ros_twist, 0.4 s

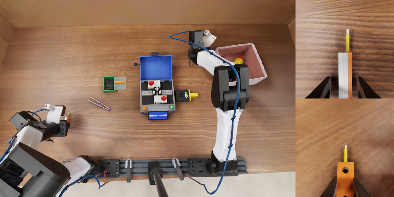R 585 -278 15, 56 -50 -66, -66 -75 1, 18. L 188 412 16, 33 -3 -94, -6 -100 1, 30. Camera 63 31 787, 31 -1 -95, -1 -100 0

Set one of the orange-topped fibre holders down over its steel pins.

right_twist: {linear: {x: -0.004, y: -0.002, z: 0.077}, angular: {x: 0.01, y: 0.00, z: 0.03}}
right_gripper: {position: 0.012}
left_twist: {linear: {x: 0.000, y: 0.000, z: 0.000}, angular: {x: 0.00, y: 0.00, z: 0.00}}
left_gripper: {position: 0.031}
